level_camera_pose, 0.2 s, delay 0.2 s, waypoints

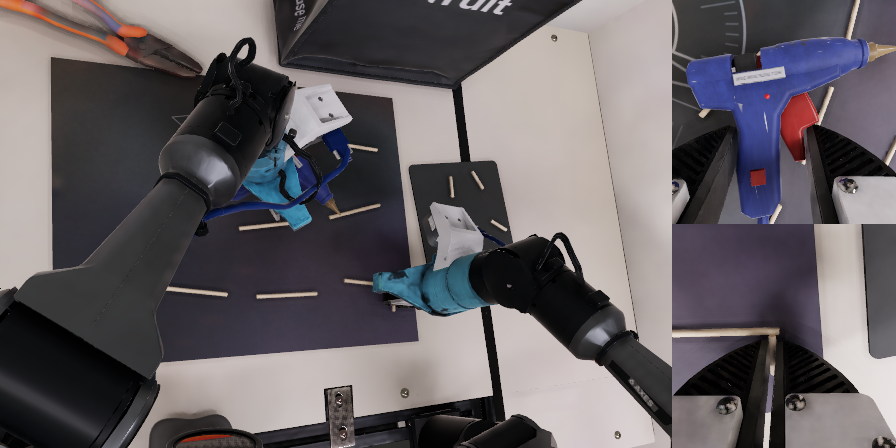R 429 704 78, 1 100 -2, 100 -1 -5, 3. L 221 662 203, 37 93 2, 51 -18 -84, 45. Camera 720, 42 88 21, 90 -43 0
R607676270501600498600499495003 L555665301537593502551482416045

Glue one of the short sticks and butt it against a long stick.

R607676270501600498600499495012 L555665301538593502550482416000
